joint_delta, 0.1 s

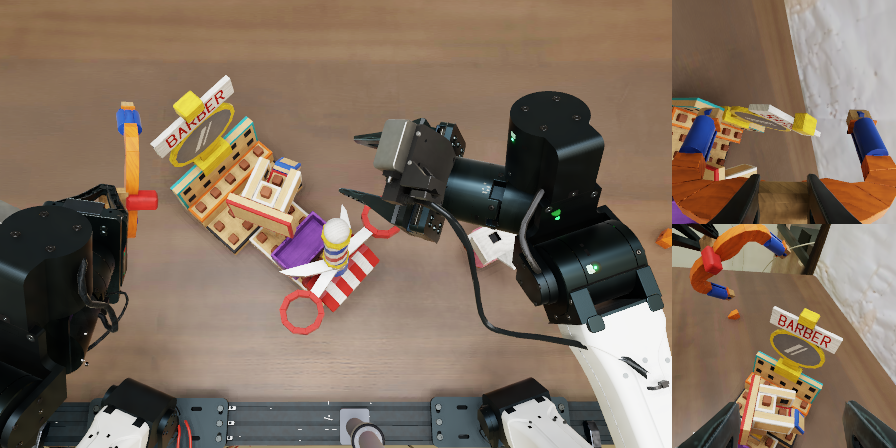R joints 19 64 73 -36 -47 -33, 251 -31 377, 35 88 -32, 93 -29 22, 53. L joints -22 48 76 -66 -22 -90, 222 225 354, 81 8 -57, 58 -23 78, 24. Camera 32 -2 896, 29 -1 -96, 0 -100 1

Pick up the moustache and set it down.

R500508509517502507499 L449446403704540459484
